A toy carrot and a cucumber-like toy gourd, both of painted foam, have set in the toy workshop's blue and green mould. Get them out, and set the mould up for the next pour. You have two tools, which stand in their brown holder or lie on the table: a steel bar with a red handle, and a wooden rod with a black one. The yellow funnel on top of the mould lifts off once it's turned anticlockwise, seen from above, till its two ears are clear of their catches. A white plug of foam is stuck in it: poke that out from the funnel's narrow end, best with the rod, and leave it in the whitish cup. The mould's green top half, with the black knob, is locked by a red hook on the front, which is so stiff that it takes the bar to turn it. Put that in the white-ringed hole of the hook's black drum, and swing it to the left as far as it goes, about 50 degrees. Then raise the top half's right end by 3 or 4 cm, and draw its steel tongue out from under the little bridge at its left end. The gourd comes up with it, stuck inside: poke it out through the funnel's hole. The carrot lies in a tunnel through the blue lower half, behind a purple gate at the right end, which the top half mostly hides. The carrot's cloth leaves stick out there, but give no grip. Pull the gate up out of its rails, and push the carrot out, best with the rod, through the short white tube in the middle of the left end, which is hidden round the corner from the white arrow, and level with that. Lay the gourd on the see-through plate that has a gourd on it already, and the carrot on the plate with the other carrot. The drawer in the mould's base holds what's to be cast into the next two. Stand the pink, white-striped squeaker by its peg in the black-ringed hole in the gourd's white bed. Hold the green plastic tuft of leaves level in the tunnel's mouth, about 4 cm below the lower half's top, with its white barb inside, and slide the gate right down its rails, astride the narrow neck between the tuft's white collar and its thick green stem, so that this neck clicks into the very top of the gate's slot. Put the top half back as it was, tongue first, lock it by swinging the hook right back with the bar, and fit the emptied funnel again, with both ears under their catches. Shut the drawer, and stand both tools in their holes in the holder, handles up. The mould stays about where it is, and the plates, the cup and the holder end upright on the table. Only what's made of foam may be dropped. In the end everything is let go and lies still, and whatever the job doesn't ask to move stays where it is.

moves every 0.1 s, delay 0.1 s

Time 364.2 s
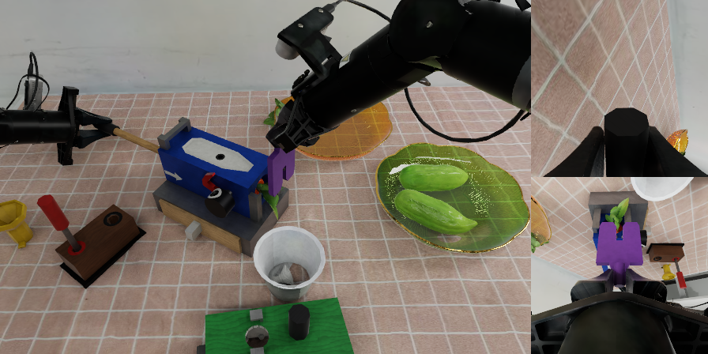C545 R503581345444575534446498416015 L418619401559550564526414544020

R530506473501505501490
R530507474502505501490
R529509474501505501490
R529511473501506501490
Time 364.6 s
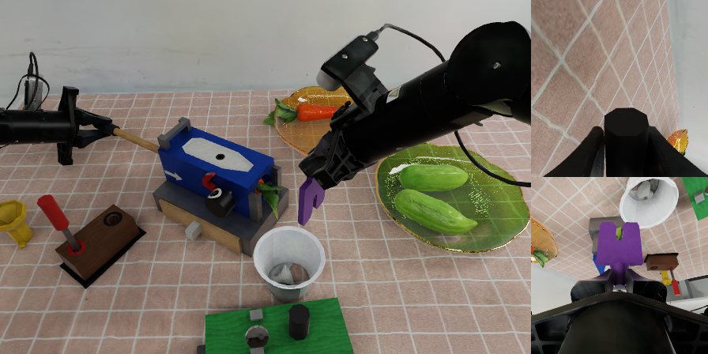C545 R513584334445575537442498418015 L418619401559550564526414544020

R528513474501506501490
R528516475502506501490
R527518475502506501490
R526519476501506500490
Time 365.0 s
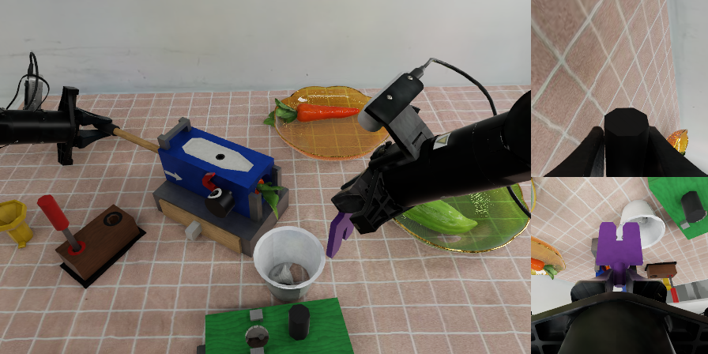C545 R522590325447575540438498422015 L418619401559550564526414544020

R525522477501507500490
R524524478501507499490
R524526479501507499490
R516516488501505499490
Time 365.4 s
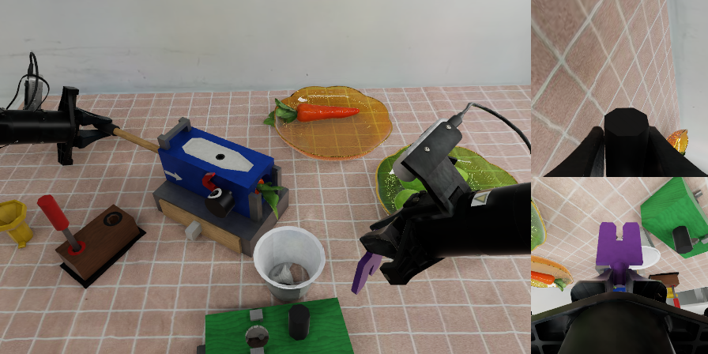C545 R530598316450575544432498426015 L418619401559550564526414544020

R513516491501504499490
R511516493502504500490
R511518493501504500490
R509515494501503499490
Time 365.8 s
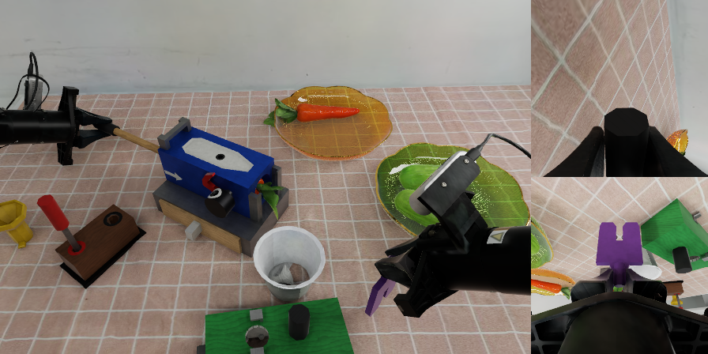C545 R534604312453575546429499429015 L418619401559550564526414544020

R506512497
R503510499
R501509500
R501510500
